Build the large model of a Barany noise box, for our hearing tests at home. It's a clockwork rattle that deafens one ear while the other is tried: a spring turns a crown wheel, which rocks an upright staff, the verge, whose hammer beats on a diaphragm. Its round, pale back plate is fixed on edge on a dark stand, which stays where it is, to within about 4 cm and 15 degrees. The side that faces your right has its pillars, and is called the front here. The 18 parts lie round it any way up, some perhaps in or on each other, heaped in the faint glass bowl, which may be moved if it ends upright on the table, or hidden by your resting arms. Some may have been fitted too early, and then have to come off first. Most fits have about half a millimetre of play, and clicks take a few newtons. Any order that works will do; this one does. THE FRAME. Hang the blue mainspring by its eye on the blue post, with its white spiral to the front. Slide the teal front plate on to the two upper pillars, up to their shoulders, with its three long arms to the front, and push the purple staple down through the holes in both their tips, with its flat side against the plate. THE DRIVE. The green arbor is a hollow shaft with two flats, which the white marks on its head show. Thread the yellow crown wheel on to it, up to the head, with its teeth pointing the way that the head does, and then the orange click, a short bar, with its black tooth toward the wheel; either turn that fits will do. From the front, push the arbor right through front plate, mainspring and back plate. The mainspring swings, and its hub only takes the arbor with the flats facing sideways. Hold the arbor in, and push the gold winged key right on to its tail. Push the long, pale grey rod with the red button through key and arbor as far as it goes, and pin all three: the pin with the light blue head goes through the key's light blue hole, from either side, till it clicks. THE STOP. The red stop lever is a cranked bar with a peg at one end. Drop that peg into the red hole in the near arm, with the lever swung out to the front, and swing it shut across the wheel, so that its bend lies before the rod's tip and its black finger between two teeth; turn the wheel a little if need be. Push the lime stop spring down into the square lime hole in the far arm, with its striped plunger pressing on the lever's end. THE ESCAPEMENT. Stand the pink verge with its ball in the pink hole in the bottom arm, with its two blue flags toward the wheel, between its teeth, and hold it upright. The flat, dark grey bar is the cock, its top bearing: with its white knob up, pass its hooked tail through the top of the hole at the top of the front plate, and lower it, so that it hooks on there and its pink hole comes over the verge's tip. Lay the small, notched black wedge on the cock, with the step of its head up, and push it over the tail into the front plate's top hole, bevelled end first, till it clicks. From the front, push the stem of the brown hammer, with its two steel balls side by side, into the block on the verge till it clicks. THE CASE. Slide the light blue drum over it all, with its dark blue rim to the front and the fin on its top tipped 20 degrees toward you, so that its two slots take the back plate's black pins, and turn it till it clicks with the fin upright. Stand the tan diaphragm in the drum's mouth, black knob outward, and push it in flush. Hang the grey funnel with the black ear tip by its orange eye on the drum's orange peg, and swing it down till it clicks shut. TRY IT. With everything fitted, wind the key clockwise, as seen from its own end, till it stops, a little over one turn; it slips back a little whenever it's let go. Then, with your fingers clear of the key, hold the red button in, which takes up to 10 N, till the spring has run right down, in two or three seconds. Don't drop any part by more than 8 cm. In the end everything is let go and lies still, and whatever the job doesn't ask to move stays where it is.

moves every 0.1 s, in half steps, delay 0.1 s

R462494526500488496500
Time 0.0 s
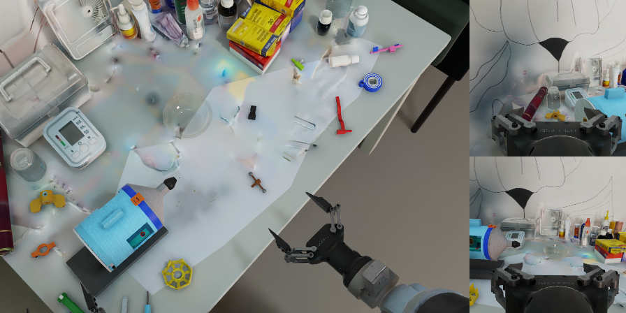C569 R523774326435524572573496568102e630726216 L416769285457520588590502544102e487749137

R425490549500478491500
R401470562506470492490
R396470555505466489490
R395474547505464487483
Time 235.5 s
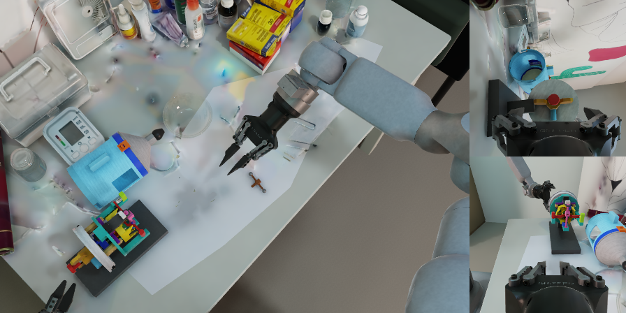C569 R497788351432547444437499577023e603723333 L418790294534494594509401490101e403722173

R552526526e510486503
R569540533
R545526523
R542528519500504500500
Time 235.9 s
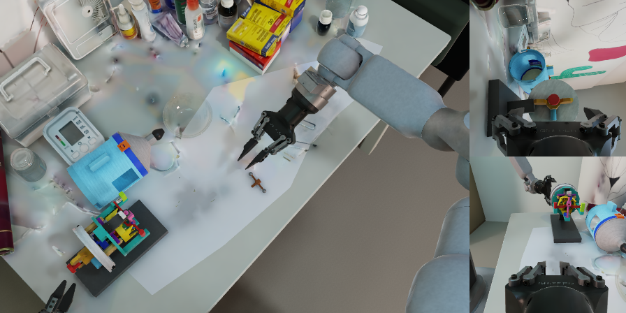C569 R506792356431547445437499578023e604722333 L418790294534494594509401490101e403722173

R552534522
R564542528e497500501
R540528523e495494504
R538534517499504497500
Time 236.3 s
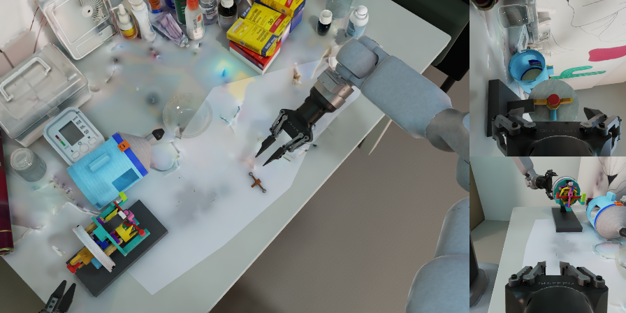C569 R516799360430546446438499579023e603722333 L418790294534494594509401490101e403722173

R539538516
R546544515
R538538513499504497500
R527524509e488490510
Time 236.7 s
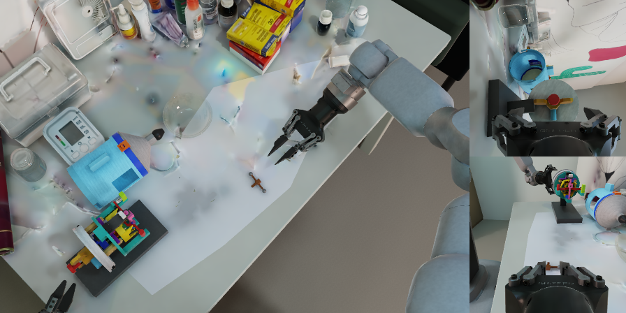C569 R523805363428545447440499580023e601722334 L418790294534494594509401490101e403722173

R508522497
R494522490
R490522488
R495520488498502499500
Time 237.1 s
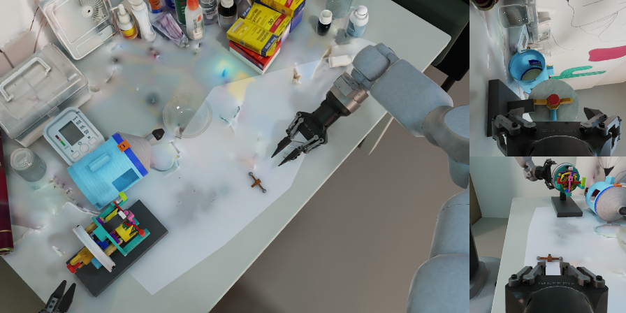C569 R523808362428546447440499580023e599722335 L418790294534494594509401490101e403722173

R496518491
R498516490
R496516491
R496516491
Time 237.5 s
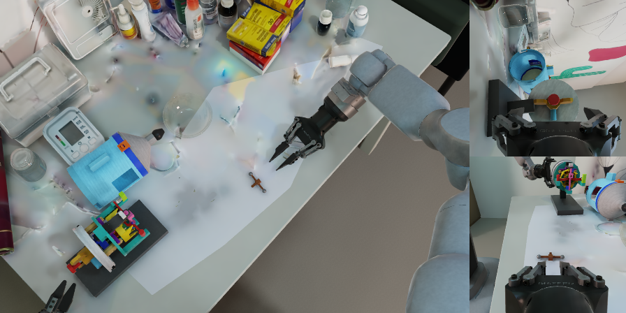C569 R522811361428546448441499581023e599723334 L418790294534494594509401490101e403722173

R497514492
R500508496
R501504498
hold
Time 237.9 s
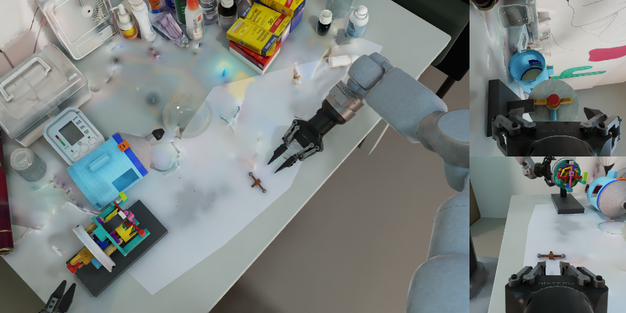C569 R522813360428546448441500581023e598724334 L418790294534494594509401490101e403722173

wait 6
R488508489500500500495
R478516482502500501495
R477516475
R486508484
R488506487
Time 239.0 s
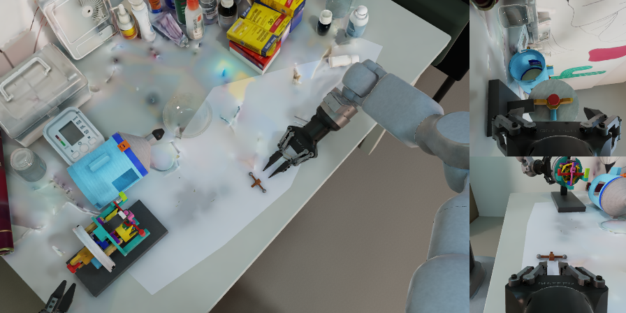C569 R518815357428546448441499581018e598725334 L418790294534494594509401490101e403722173

R489508490
R488508487
R488506489
R492504494
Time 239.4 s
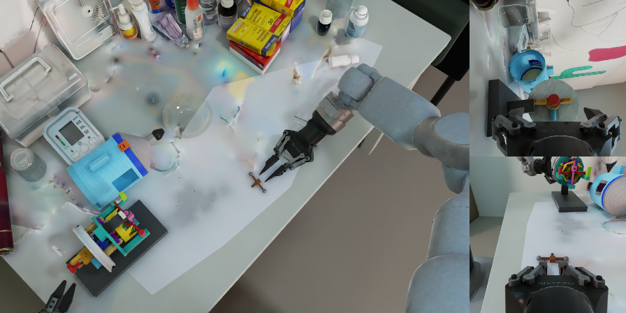C569 R516817355428546448441499581018e598725334 L418790294534494594509401490101e403722173

R492504494
R492506494
R493504492
R496502494497500501482
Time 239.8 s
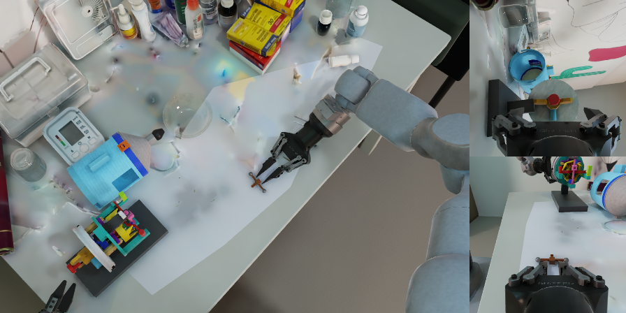C569 R514818354428546448441499581018e597726333 L418790294534494594509401490101e403722173

R499500497497500501482e501510494
R501500503500500500490
R499500502500500500492
R500500500500500500492
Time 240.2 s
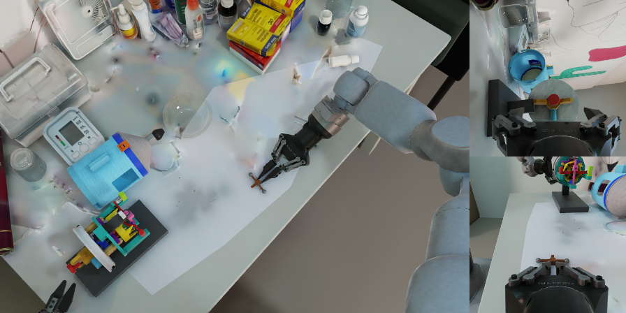C569 R514818354428545447441499581009e597727333 L418790294534494594509401490101e403722173

R502500501500500500492
hold
hold
hold
hold
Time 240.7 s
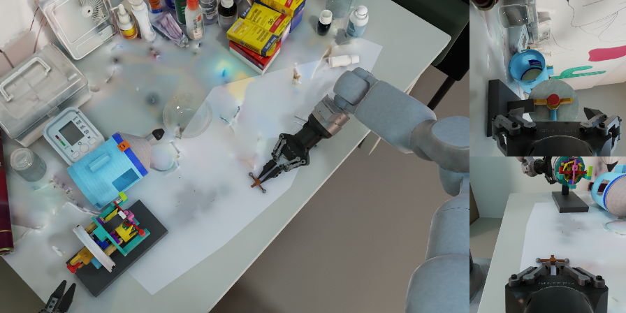C569 R514818354428545448441499581009e597727333 L418790294534494594509401490101e403722173

hold
R500492500
R500486500
R497474501
R496464503
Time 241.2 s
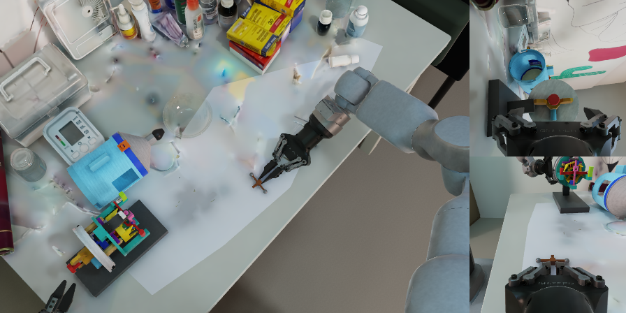C569 R515816353428545447441500581009e599725333 L418790294534494594509401490101e403722173

R486438502499498502492
R476416499497496505492
R443412493498492508492
R420422489496492507492
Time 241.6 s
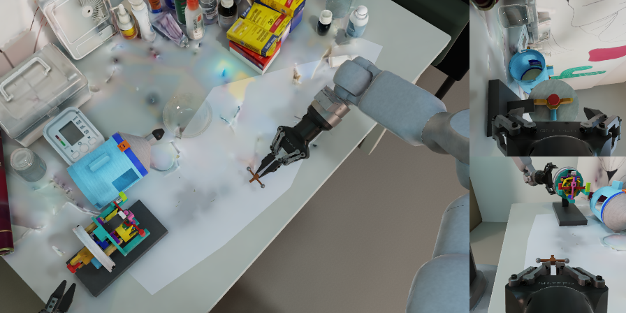C569 R510803353429544445439500579009e601721334 L418790294534494594509401490101e403722173

R414440483496492507492
R422458485496494507492
R430468487497496505492
R429472486497496505492
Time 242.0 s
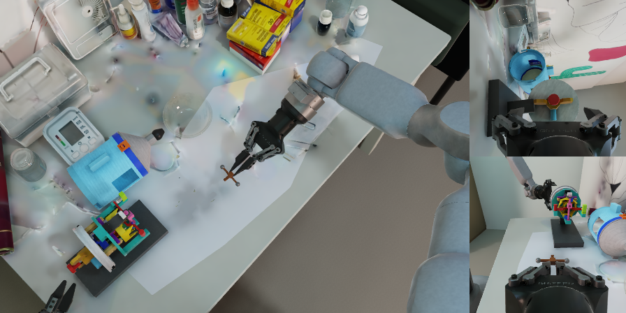C569 R495794350430539441436500577009e596720337 L418790294534494594509401490101e403722173

R427472485498496504492
R428476483498496504492
R429478482497496505492
R430482480497496505492
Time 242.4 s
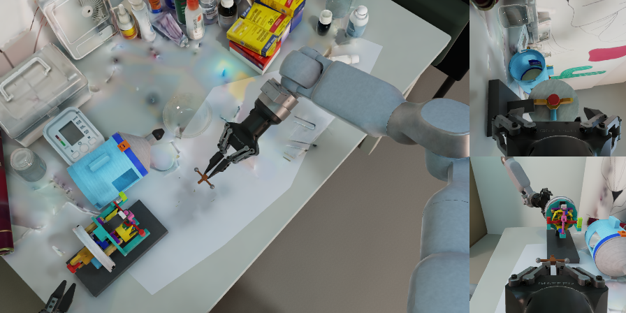C569 R482790347431537438433500575009e588722339 L418790294534494594509401490101e403722173

R429482482
R428482479498496504492
R429486473497494505492
R432488470497496505492
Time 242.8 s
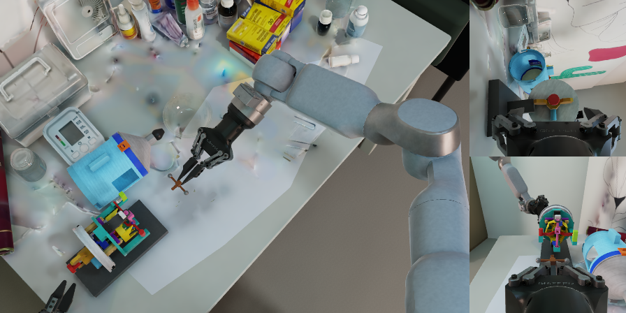C569 R469788343431534436432499573009e580723339 L418790294534494594509401490101e403722173

R461492484
R470494485499498502492
R468494479
R463494472499496502492
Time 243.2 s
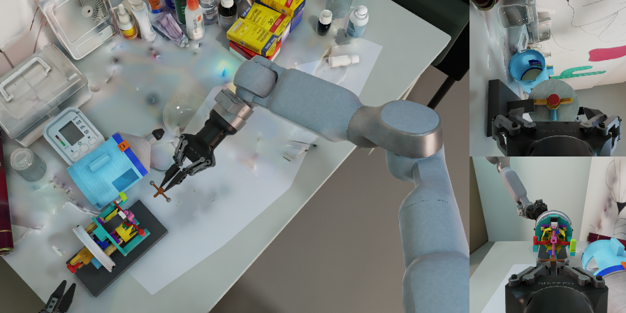C569 R461787339431532435431499572009e574725339 L418790294534494594509401490101e403722173

R472496477
R479498485497498501492
R486498488
R488498489e493490505
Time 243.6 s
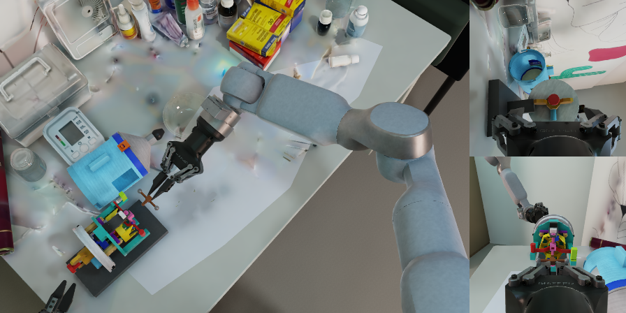C569 R456786334432531433430499571009e571726339 L418790294534494594509401490101e403722173

R488498487e495488506
R488498487
R487496486
R487496486
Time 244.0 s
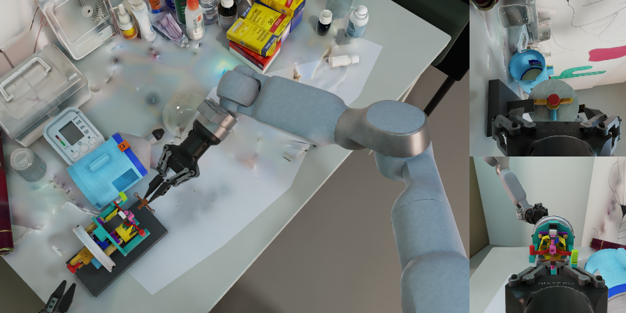C569 R454787332432531433430500571009e570725340 L418790294534494594509401490101e403722173

R493498492
R497498496
hold
hold
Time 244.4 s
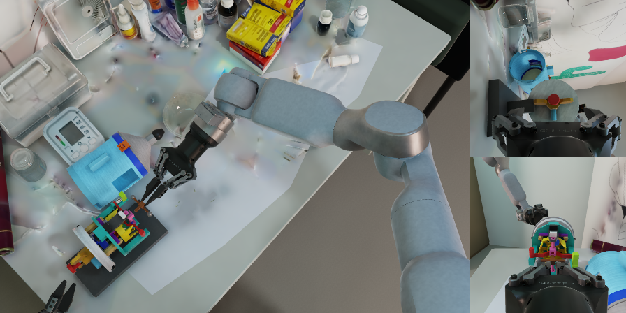C569 R453786331432531433430500571009e569725340 L418790294534494594509401490101e403722173

R495498497
R491498495503500499492
R491498495
R496498495
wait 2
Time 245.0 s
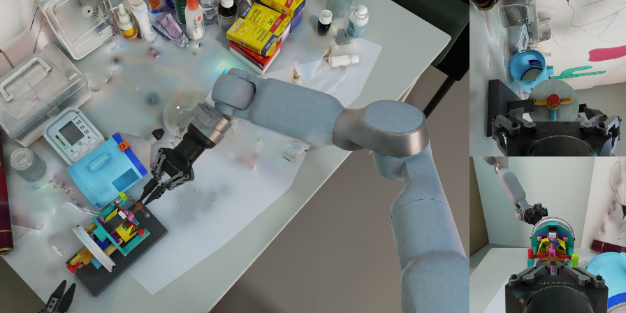C569 R452786331432532433430499571009e569725340 L418790294534494594509401490101e403722173

R497498496
R496498495
R494500495
R494500495
R495500493
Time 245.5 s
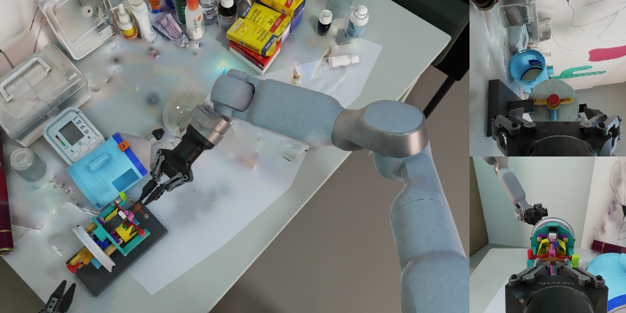C569 R451786330432532433430499571009e569725340 L418790294534494594509401490101e403722173

R495498493
R496498495
hold
hold
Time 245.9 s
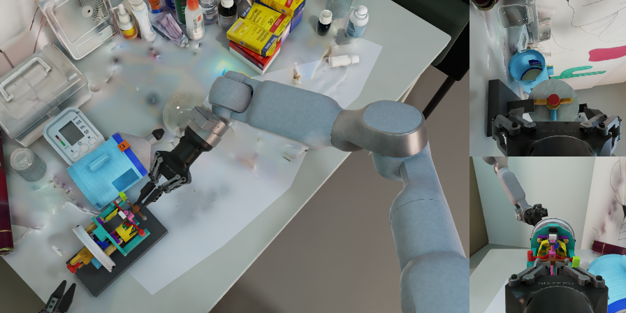C569 R450786329432532433430499571009e569725340 L418790294534494594509401490101e403722173

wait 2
R497500496
R496500495
R493498492
R491498491
R492498489
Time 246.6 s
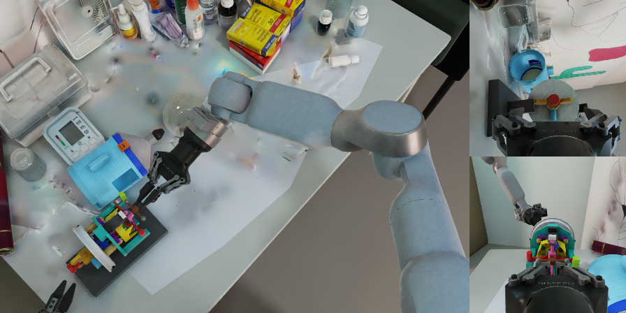C569 R449786329432532434430499571009e569725340 L418790294534494594509401490101e403722173

R492498489
R496498494
R497498496
R497498496
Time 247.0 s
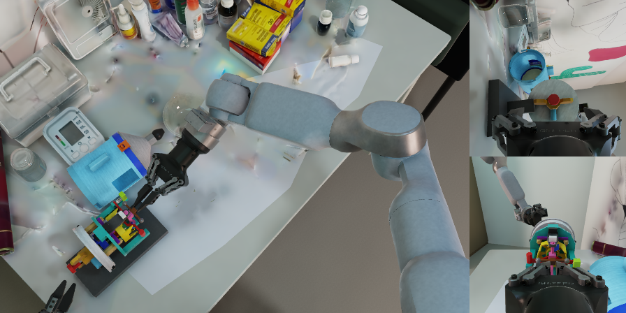C569 R449786328432532434430499571009e568725340 L418790294534494594509401490101e403722173

R496498495
R496498495
R497498496
R497498496
R497498496
R497498496
R497498496
R497498496
R497498496
R497498496
R497498496499498502514
R497498496499498502506
R497498496
R498498495
R498498495
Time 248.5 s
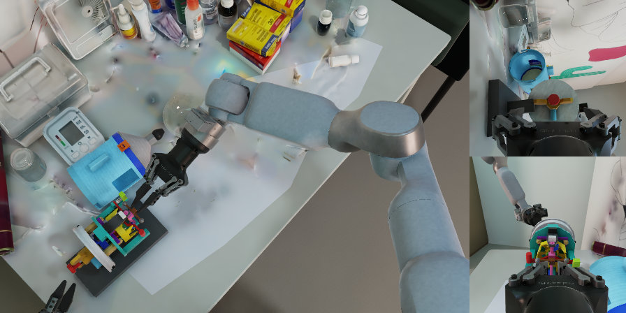C569 R449786328433532433429499571015e568724340 L418790294534494594509401490101e403722173

R498498495
R498498495
R497498496
R497498496
R498498495
R498498495
R498498495
R498498495
R497498496
R497498496
R498498495
R498498495
R498498495
R498498495
R512492508
R525484522
R538476549508502493500
R547472571515506483500
R514458586528508472511
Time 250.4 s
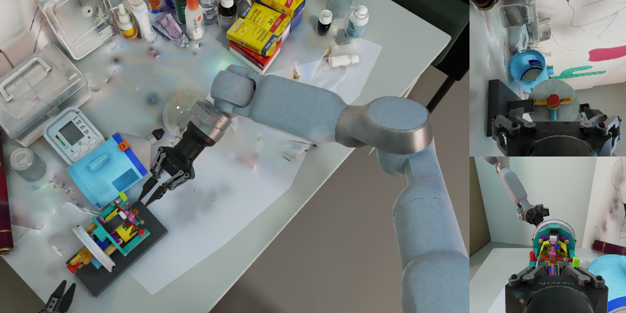C569 R454782335434538435430500571015e569719342 L418790294534494594509401490101e403722173

R482452592535508462511
R447440590539508464515
R433448587536508465509
R426470575538508461513
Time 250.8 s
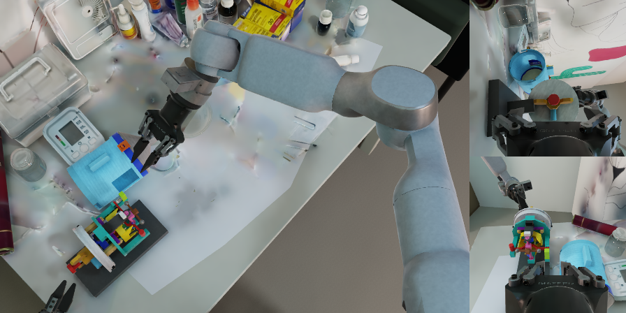C569 R446774351446569452434501575031e561703346 L418790294534494594509401490101e403722173

R422486570541510456509
R439518536531508466506
R459544510522506480500
R494544508511504488500
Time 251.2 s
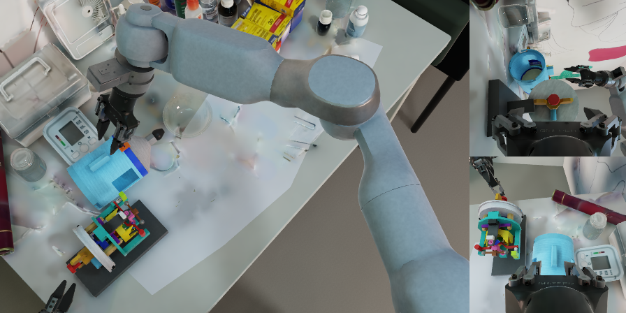C569 R433774358461587471438498578039e541694345 L418790294534494594509401490101e403722173

R503518504
R505502512
R507502513
R508502511
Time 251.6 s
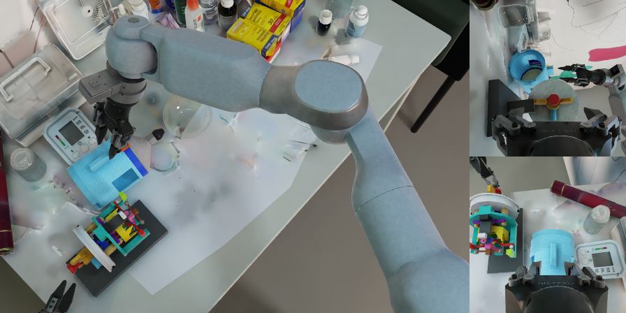C569 R432778357464589473438498578039e538694343 L418790294534494594509401490101e403722173

R506502510
R505500507
R503500504
hold
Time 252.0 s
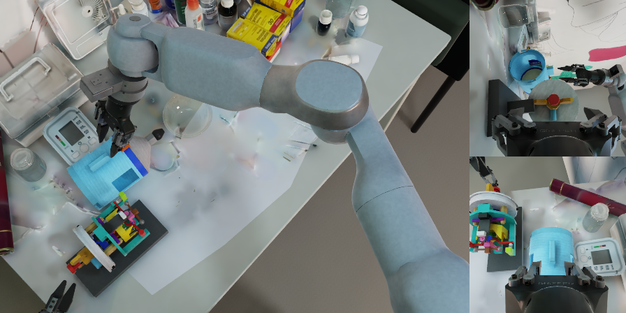C569 R433778358464590474438498579039e538695343 L418790294534494594509401490101e403722173

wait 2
R495516497500500500495
R490528493500500500495
R489534490
R493522492
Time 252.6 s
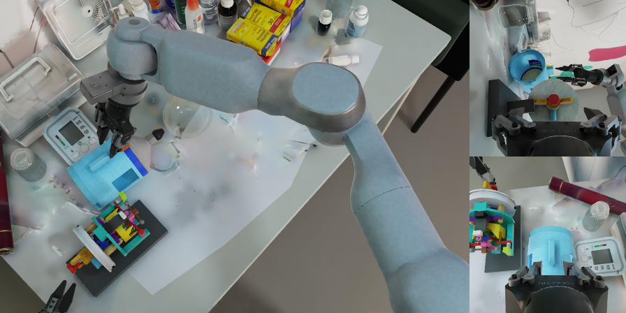C569 R432782357464590474438498579035e536696343 L418790294534494594509401490101e403722173

R494516495
R492514494
R493516492
R494516495
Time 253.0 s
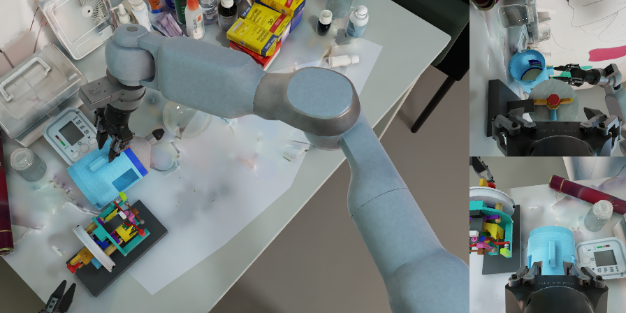C569 R431785357464590474439498579035e535698342 L418790294534494594509401490101e403722173

R496512495
R496512495
R494512495
R494512495
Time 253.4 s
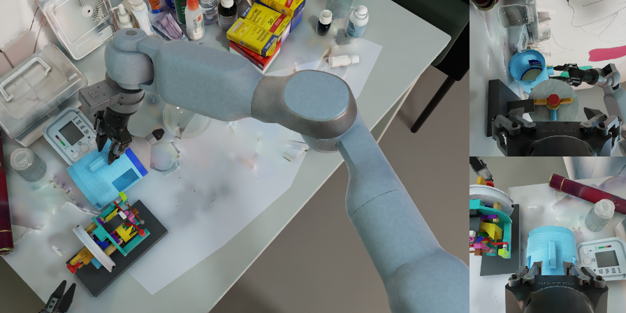C569 R430787356464590474439498579035e534699342 L418790294534494594509401490101e403722173

R497506496500500500465
R498502499500500500465
R498502499500500500476
R498502499500500500489
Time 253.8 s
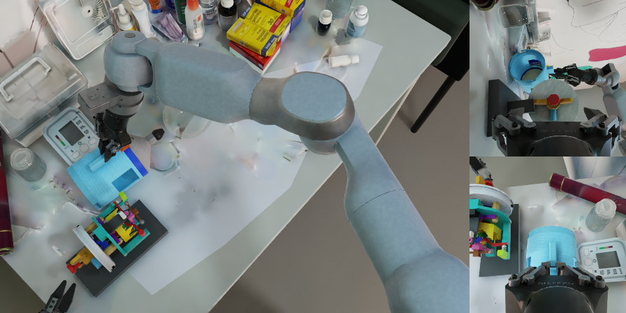C569 R430787356464590474439499579012e534699341 L418790294534494594509401490101e403722173

R498502499500500500489
R499502497500500500489
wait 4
R502490501
R502478501
R506458505
R510440512
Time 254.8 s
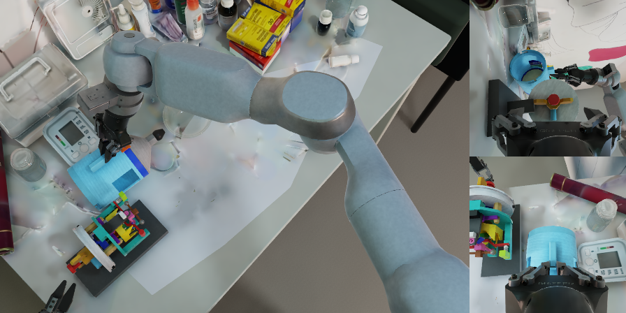C569 R431785355465590474438499579012e536697342 L418790294534494594509401490101e403722173

R520432522510502507490
R531428527521502511490
R567440518535500515490
R592450504544500520490
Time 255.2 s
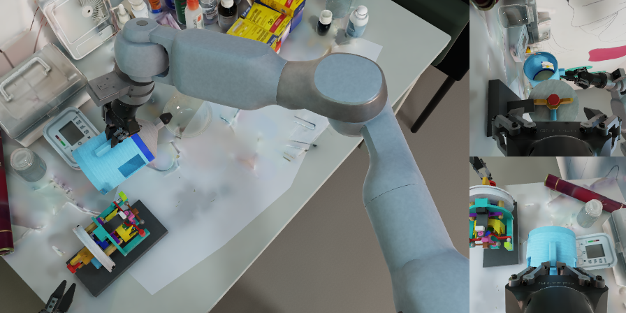C569 R438774362459590489442483579012e553692346 L418790294534494594509401490101e403722173

R613470481534496517490
R612480465524492515490
R609492462513490514490
R611500454505488512490
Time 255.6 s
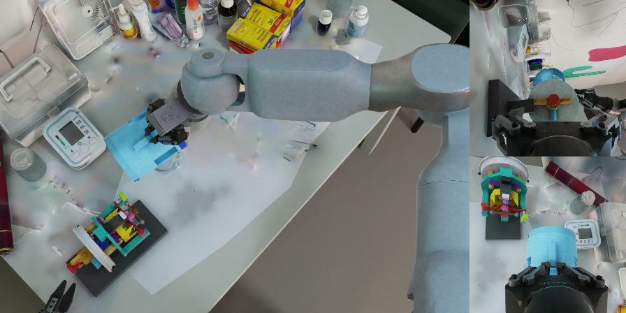C569 R461771359449586505443461572012e583690347 L418790294534494594509401490101e403722173

R583514430489482512490
R553520410475476514490
R506516422479484510490
R471506447491494504490
